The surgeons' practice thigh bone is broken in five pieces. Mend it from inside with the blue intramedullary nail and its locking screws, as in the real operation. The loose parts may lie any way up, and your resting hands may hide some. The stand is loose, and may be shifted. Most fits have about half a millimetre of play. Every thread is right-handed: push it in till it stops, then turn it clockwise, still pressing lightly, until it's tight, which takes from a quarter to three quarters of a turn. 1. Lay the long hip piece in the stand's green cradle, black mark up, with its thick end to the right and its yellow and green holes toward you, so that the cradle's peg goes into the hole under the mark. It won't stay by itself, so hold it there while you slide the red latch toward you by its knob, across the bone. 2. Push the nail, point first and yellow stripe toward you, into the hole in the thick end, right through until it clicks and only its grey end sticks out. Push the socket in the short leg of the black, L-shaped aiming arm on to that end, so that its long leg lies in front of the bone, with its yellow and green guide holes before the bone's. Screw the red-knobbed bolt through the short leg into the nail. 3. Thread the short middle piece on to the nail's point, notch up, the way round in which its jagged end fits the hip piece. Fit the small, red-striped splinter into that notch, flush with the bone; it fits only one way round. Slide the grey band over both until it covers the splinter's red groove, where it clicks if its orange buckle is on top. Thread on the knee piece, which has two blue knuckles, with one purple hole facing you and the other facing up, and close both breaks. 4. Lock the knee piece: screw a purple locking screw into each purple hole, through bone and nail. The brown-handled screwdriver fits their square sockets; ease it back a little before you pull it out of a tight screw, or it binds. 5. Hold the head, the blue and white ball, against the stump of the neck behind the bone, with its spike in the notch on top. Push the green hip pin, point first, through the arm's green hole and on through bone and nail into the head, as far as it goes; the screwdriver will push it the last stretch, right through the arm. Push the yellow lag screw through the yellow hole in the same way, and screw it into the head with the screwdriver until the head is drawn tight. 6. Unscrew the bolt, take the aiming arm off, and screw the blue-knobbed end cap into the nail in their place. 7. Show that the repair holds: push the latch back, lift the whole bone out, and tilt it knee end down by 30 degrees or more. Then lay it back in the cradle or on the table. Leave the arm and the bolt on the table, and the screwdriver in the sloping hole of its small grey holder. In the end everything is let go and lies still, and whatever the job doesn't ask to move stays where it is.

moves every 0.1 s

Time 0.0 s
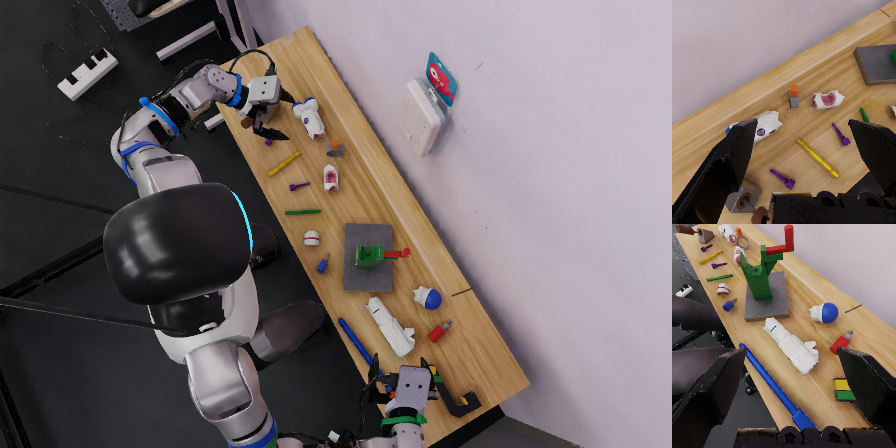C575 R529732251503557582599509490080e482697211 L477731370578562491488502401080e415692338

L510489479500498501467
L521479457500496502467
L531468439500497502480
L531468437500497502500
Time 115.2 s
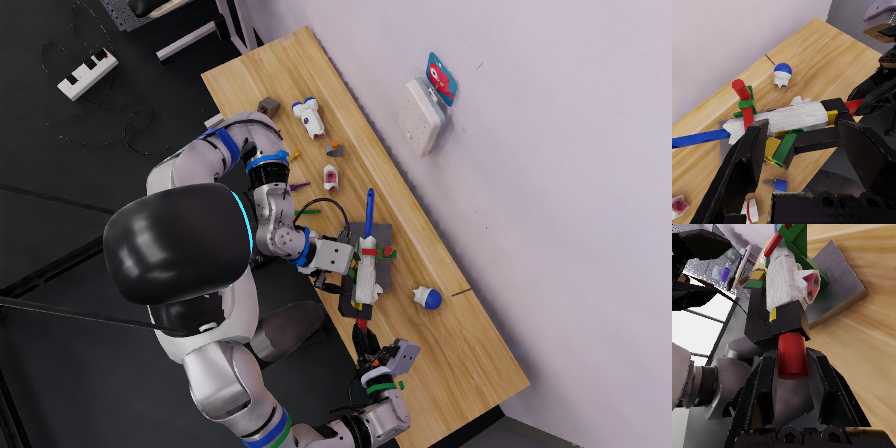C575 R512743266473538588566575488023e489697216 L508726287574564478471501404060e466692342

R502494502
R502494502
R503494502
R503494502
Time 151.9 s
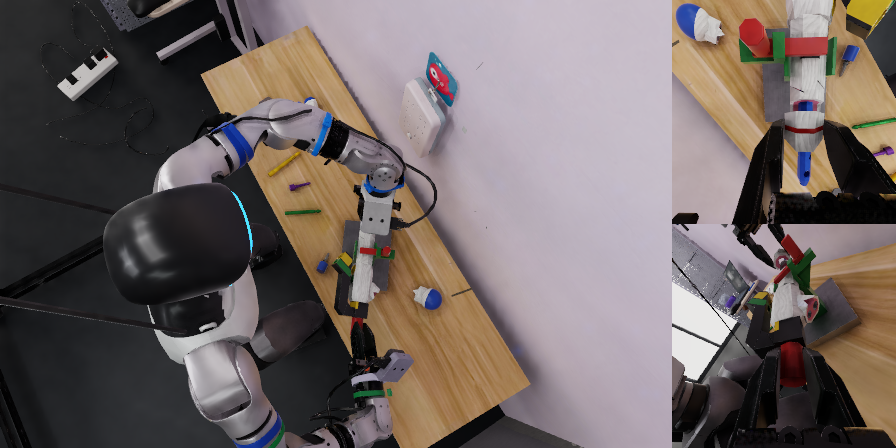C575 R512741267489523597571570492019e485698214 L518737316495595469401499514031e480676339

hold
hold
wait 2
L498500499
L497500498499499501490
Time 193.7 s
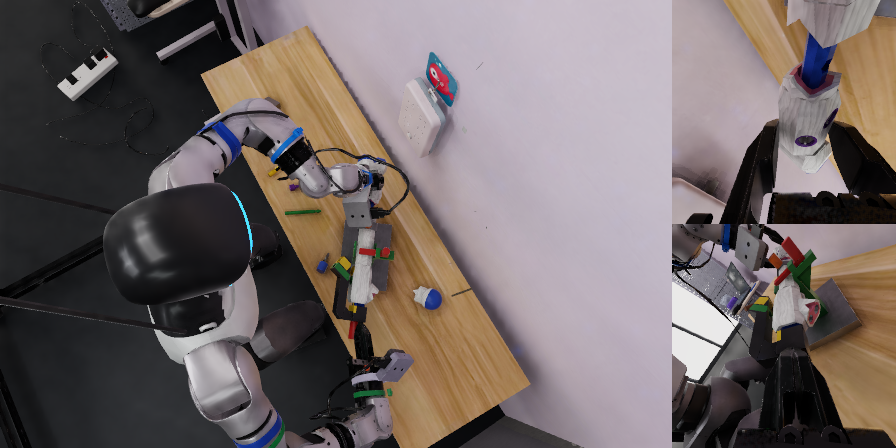C575 R512741267489522597571570492000e485698214 L519740339537588530407537509040e468686345

L500502489498503501490
L500502489498503501490
L500502489498503501490
L500502489498503501490
L500502489498503501490
L500502489498503501490
L500502489498503501490
L500502489498503501490
L500502489498504501490
L500502489498504501490
L500502489498504501490
L500502489498503501490
L500502489498503501490
L500502488498503501490
L499501487498502501490
L498502487498502501490
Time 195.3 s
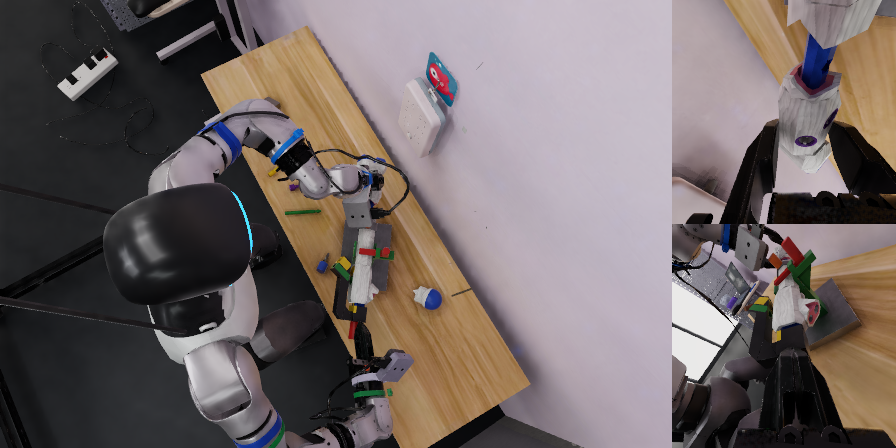C575 R512741267489522597571570492000e485698214 L519740339537587531407536508040e468686345

L497503487498503501490
L499503487497504501490
L501503487497504502490
L500503487497504502490
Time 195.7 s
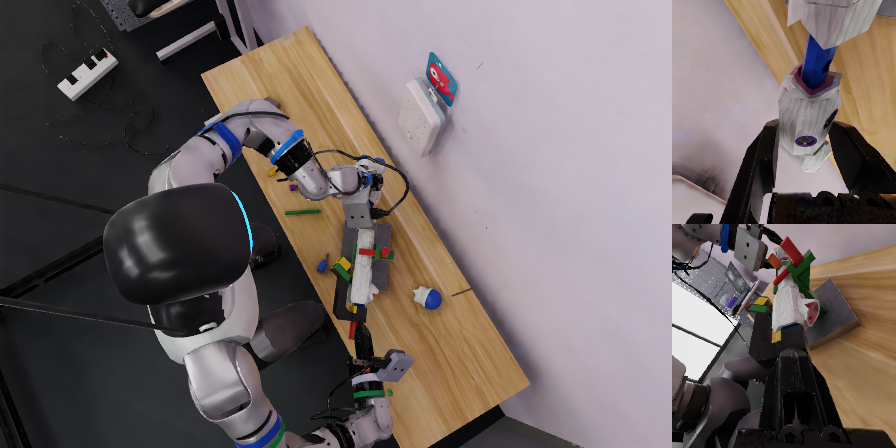C575 R512741267489522597571570492000e485698214 L519740339537587532407537508040e468686345

L500503488498504502490
L501502488497504501490
L501502488497504501490
L501502487497504501490
L500502488497503501490
L500502488497503501490
L500502488497503501490
L500502488497504501490
L501502487497504501490
L500502488497504501490
L500503488497503501490
L500503488497503501490
L500502491498503501490
L501501494499503501490
L501500497499503500490
L501500499500503500490
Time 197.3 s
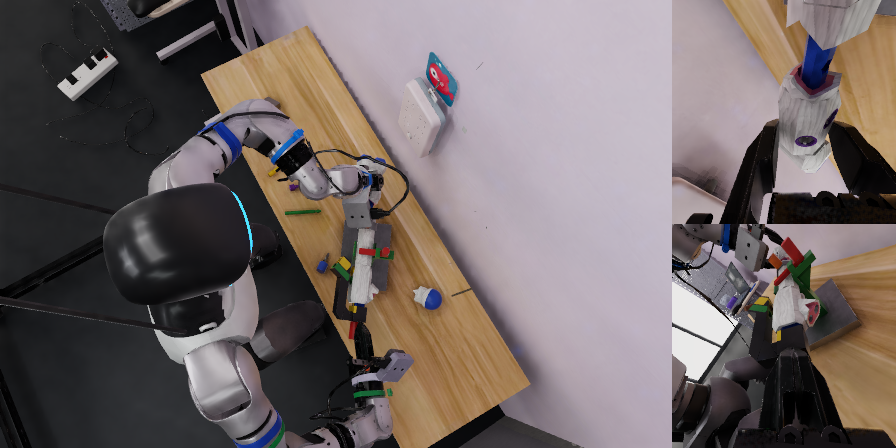C575 R512741267489522597571570492000e485698214 L519740339537587532407536509040e468686345

hold
L500500498
L500500497
L500500497
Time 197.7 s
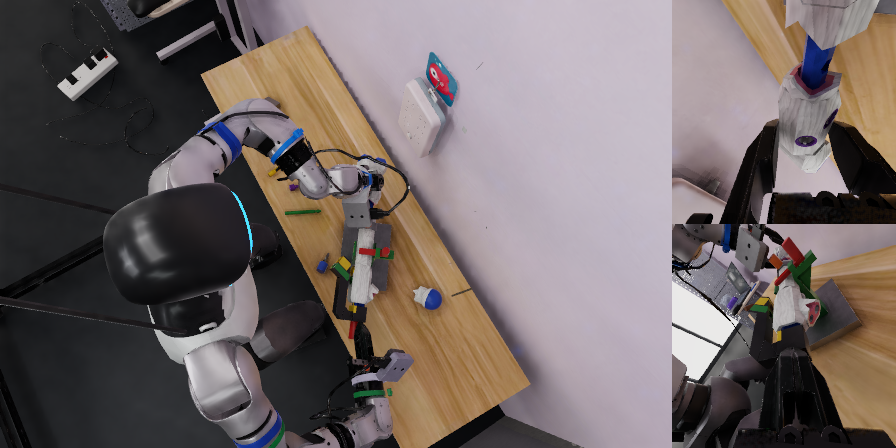C575 R512741267489522597571570493000e485698214 L519740339537587531407536510040e468686345

L500500497
L500500497
L500500497
L500500498
L500500498
L501500498
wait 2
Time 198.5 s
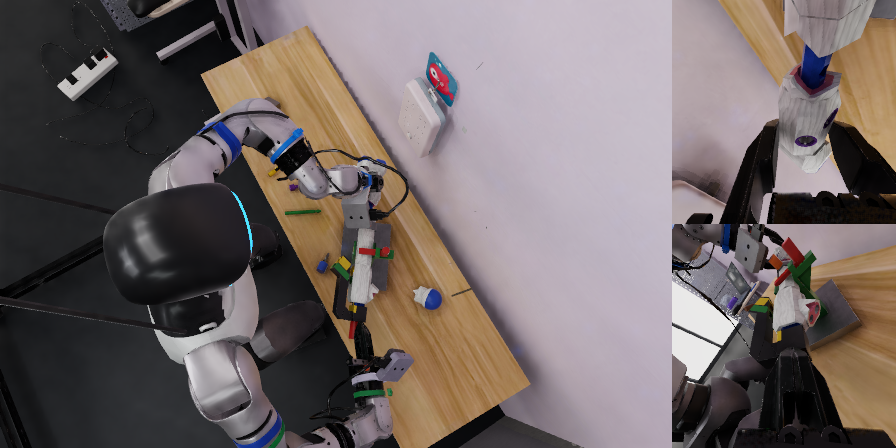C575 R512741267489522597571570493000e485698214 L519740338537588530407536511040e468685345

hold
L500499502
L500499502
R501500497500500500540
R501498495500500500540
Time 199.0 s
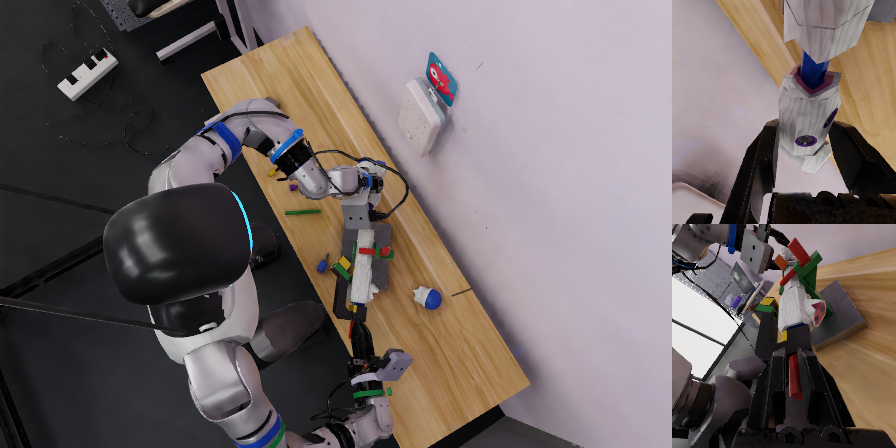C575 R511740267487520597571570495020e485698214 L518740337537588529407535511040e468686345

R503501495499501500532
R503501497499502500512
R500505494502503494500 L501499501
R497511491505506490500 L501499501
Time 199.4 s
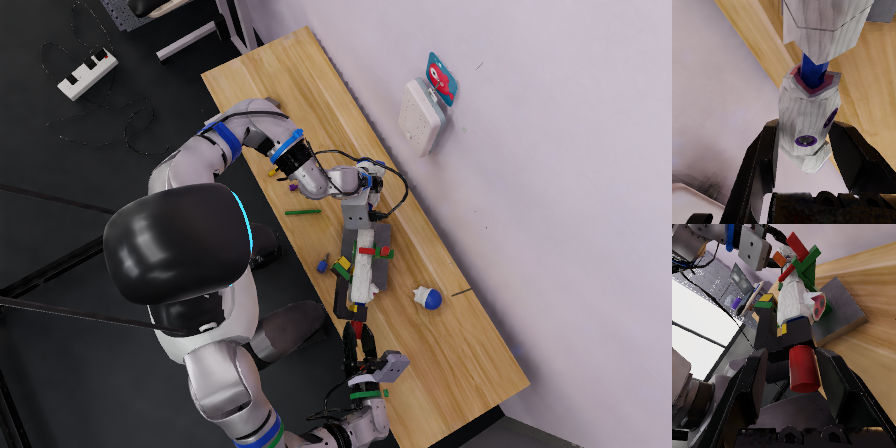C575 R509742267489519598571571495042e483699214 L518740337537588529407535511040e468686345

R498512490504507481500 L501499501
R502509491502506474500 L501499501
R505503493498504465500
R507501495496504461500
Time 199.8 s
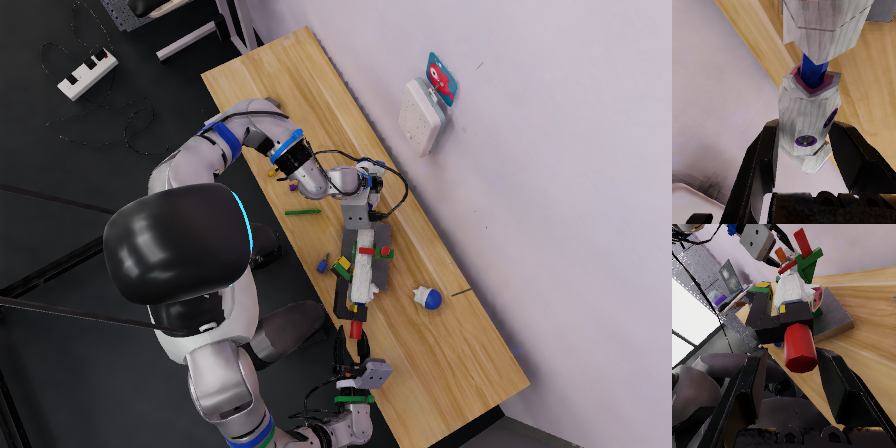C575 R508746265500518598587548491042e477703215 L518740337537588529407535511040e468686345

R507498496495503458500
R506497498496502457500
R505497497497501471500
R504498496498501485500
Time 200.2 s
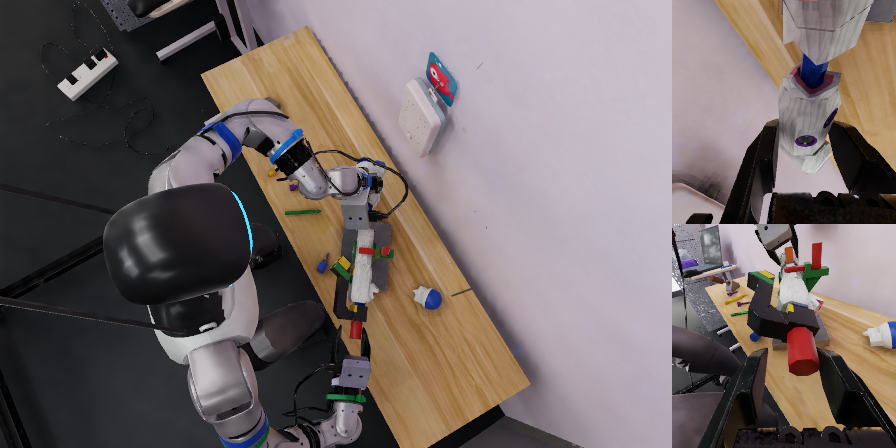C575 R509745265509520598599510489042e474705215 L518740337537588529407535511040e468686345

R504498496499501495500
R503499496499501497500
R503500496
R503500496
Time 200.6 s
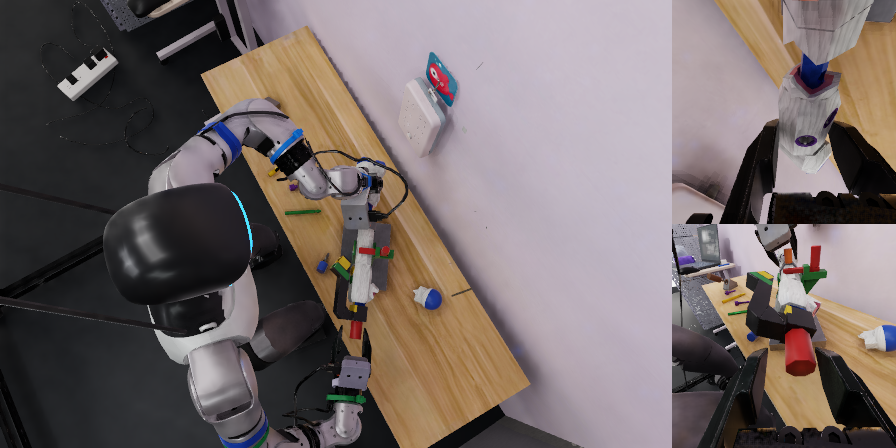C575 R509745265510520597599507489042e474705215 L518740337537588529407535511040e468686345

R503500497
R502499498
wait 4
R499500500502499516500
R499500501503498531500
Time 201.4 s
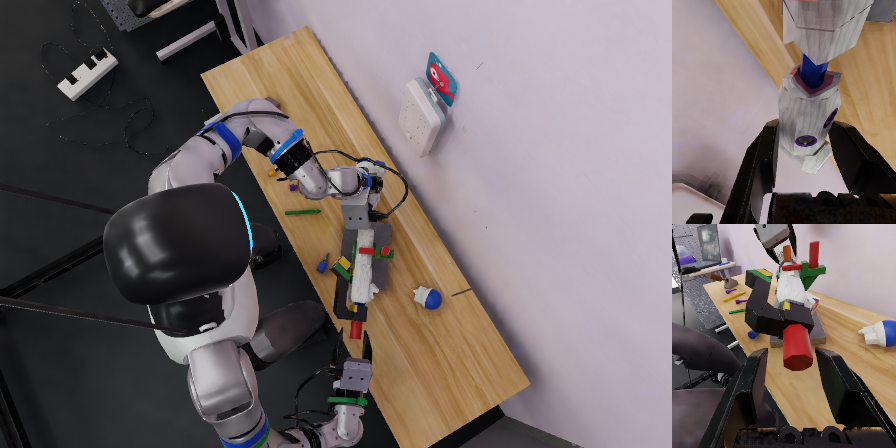C575 R510745264507521597598515489042e475704215 L518740337537588529407535511040e468686345

R500498502505498542500
R498498503506498545500
R497498502507498546500
R498499501506498546500
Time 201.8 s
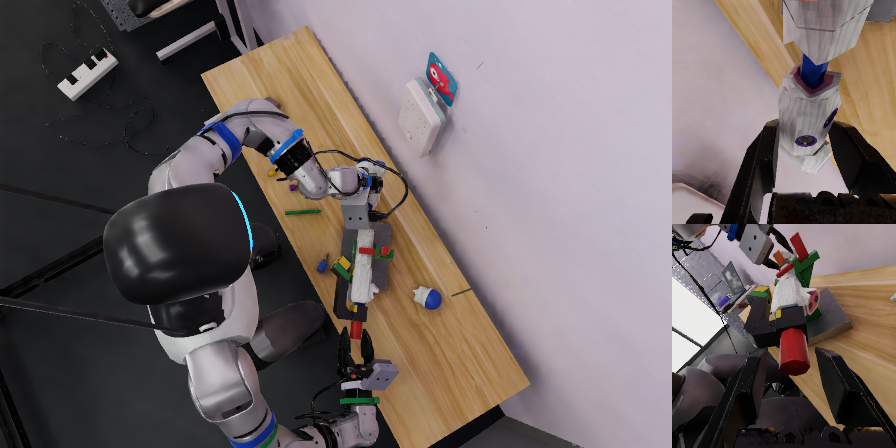C575 R510744264495516599579561494042e481703216 L518740337537588529407535511040e468686345

R498499501506499546500
R497500501506499547500
R496498501503501546500
R496500500501502531500
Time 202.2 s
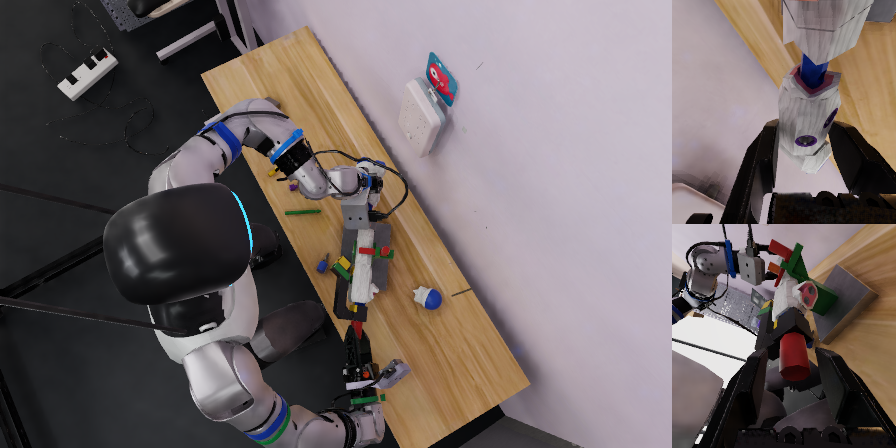C575 R509744265489506599539592499042e488703223 L518740337537588529407535511040e468686345

R497499499500501516500e507496502
R500499500501500505500e506497502
hold
hold
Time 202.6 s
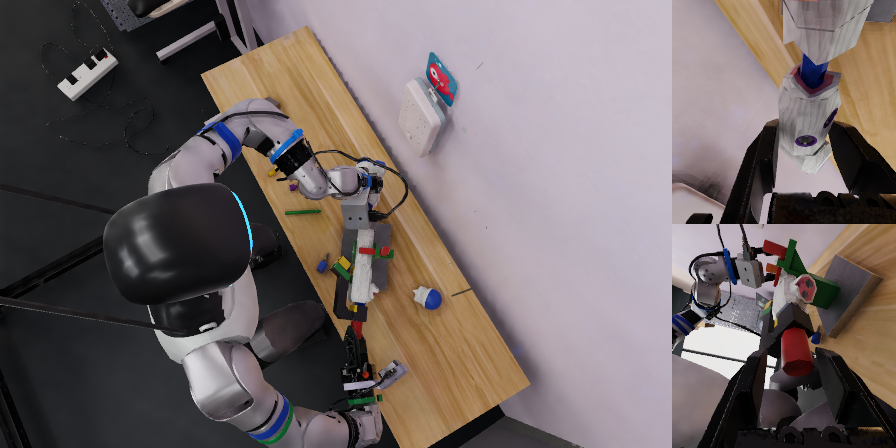C575 R508744265489505599530595499042e489702223 L518740337537588529407535511040e468686345

hold
R500496503499503522500
R500496503499503522500
R499498502500502515500
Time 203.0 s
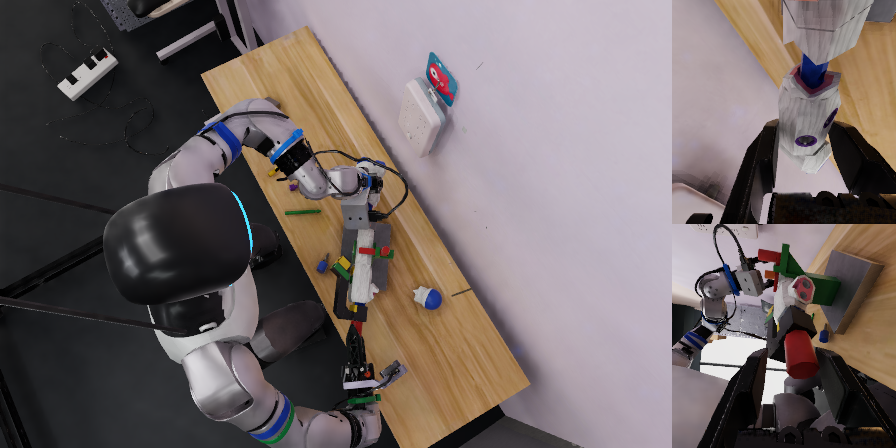C575 R508743266491504599514599498042e490702223 L518740337537588529407535511040e468686345

R499500501500500504500
hold
hold
R498498503500502513500
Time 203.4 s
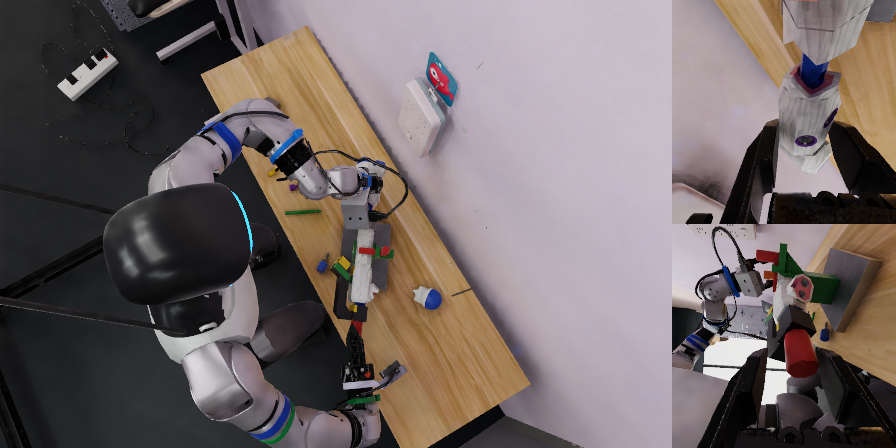C575 R508742266491504600511599497042e490702223 L518740337537588529407535511040e468686345

R499498503500502513500
R499499502500501509500
hold
hold
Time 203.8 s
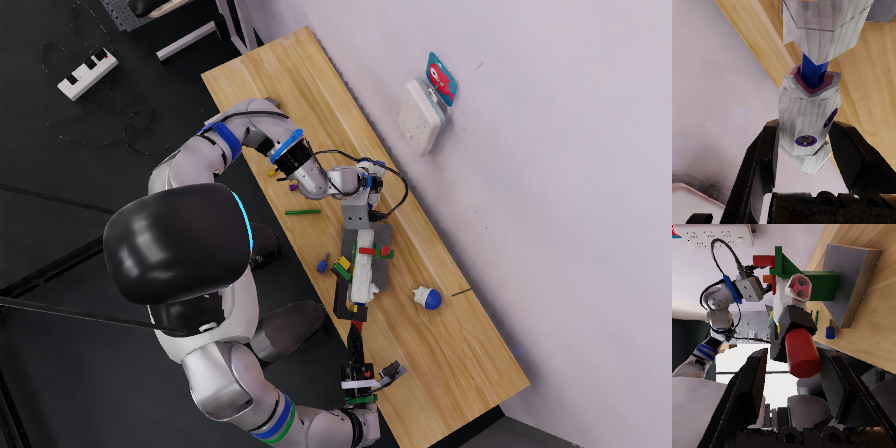C575 R508742266492503600501600497042e490702224 L518740337537588529407535511040e468686345

hold
hold
R498497503500503519500
R498497503500503519500
R498498502500502514500
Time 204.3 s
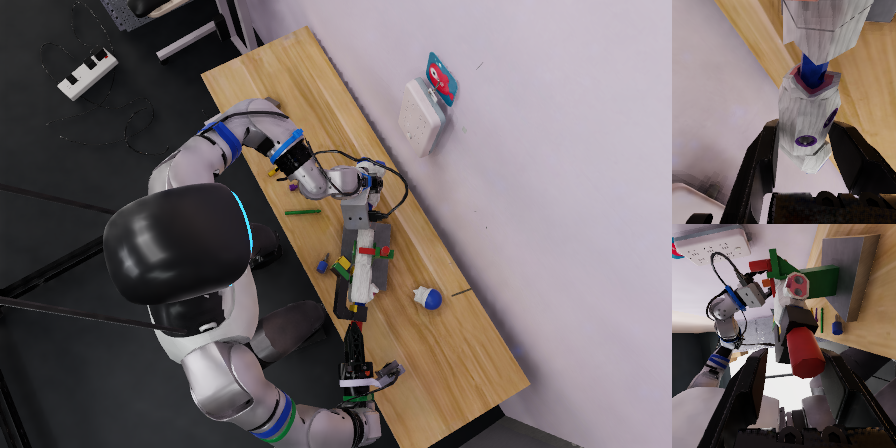C575 R507741267494502600486599497042e491702224 L518740337537588529407535511040e468686345

R499499501500500504500
hold
hold
R501499502
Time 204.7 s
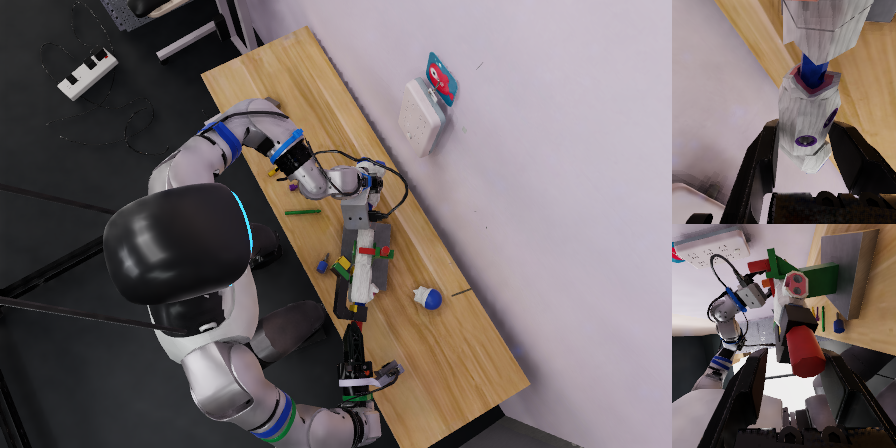C575 R507741267494502600484599497042e491702224 L518740337537588529407535511040e468686345

R501499504
R501498506501500499500
R501497506
R502497504
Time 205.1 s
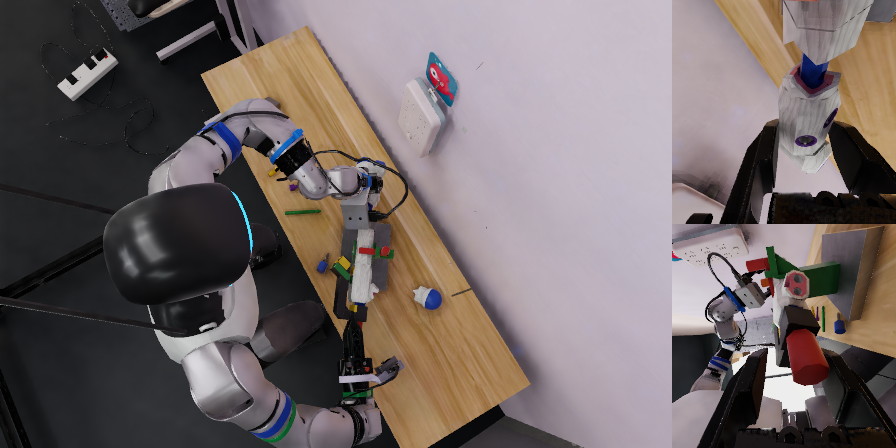C575 R507741269493502600485599497042e491702224 L518740337537588529407535511040e468686345

R502498502
R502498500
R502498500
R502498500
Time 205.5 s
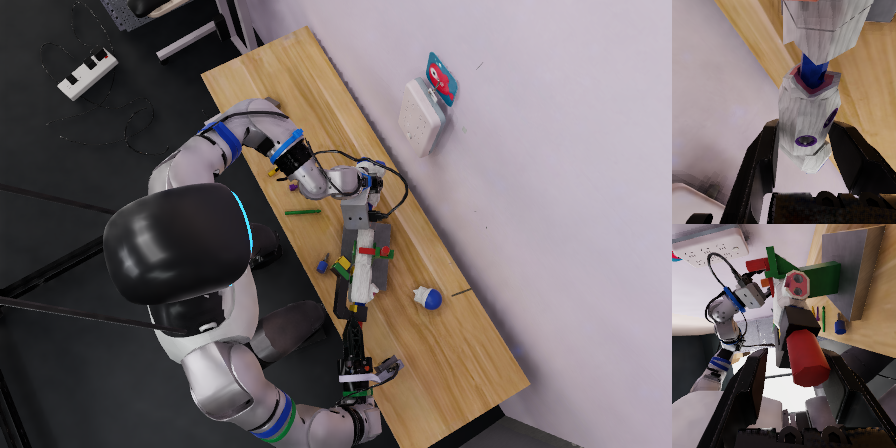C575 R507741269494502600484599497042e491702224 L518740337537588529407535511040e468686345

R502498500
R502498500
R502498500
R501498500
hold
R501502497502500484500
R502506492503500468500
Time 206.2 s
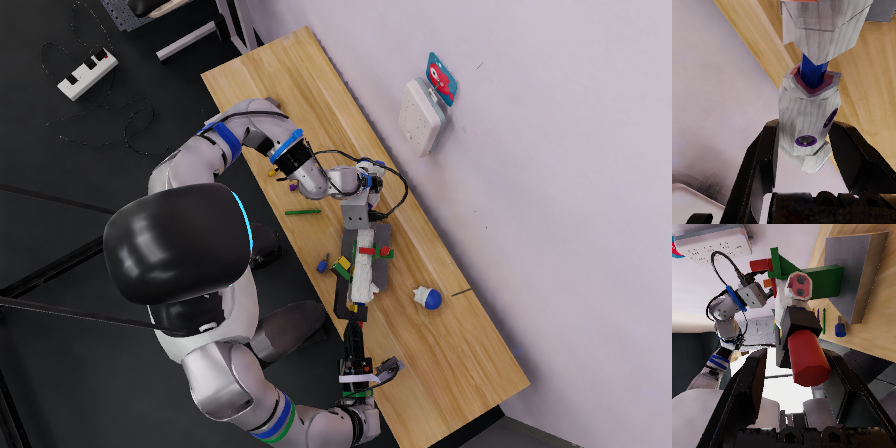C575 R508741268495500600494600499043e490702223 L518740337537588530407535511040e468686345

R504508489502499456500
R504509488499498453500
R501509492495498453500
R498508496493499454500
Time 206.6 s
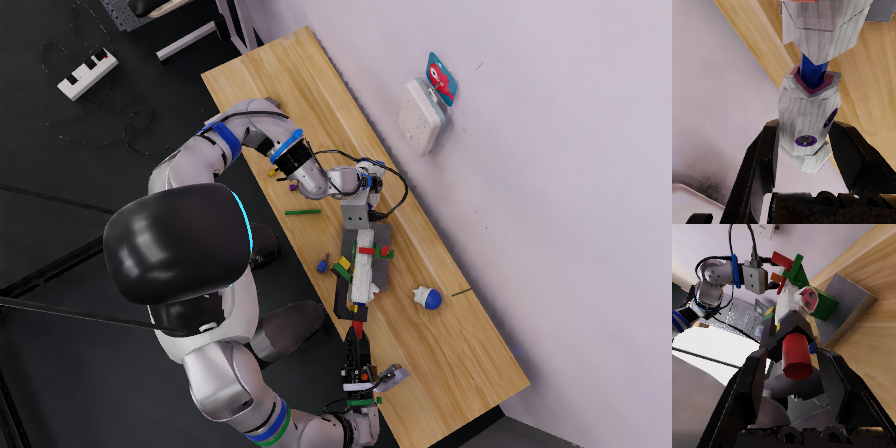C575 R509743265495503600547588499043e487703221 L518740337537588530407535511040e468686345

R498504501493499453500
R500502501492500453500
R501501502492500453500
R502501501492501453500
